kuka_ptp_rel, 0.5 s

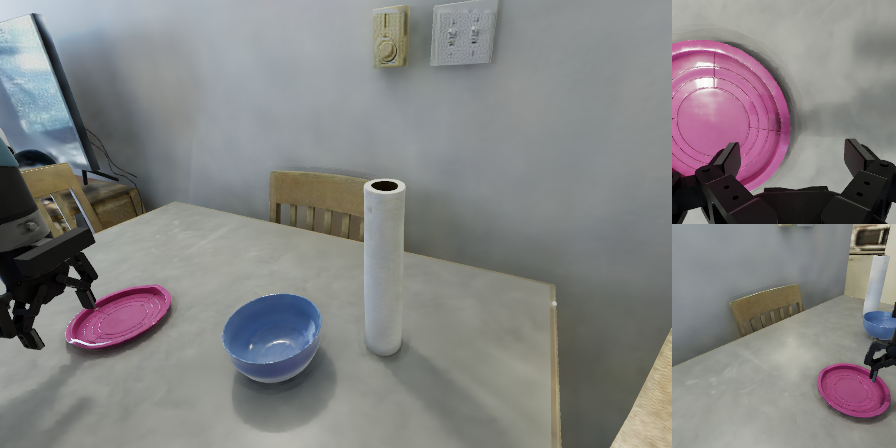R joints -180 -79 131 -142 -90 72, 424 131 71, 1 -1 -100, -95 -31 0, 85. Camera 295 -477 425, 77 47 -43, 49 -87 -6

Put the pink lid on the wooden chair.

PTP_REL {A1 -0.06, A2 0.00, A3 0.00, A4 0.01, A5 0.00, A6 -0.10}
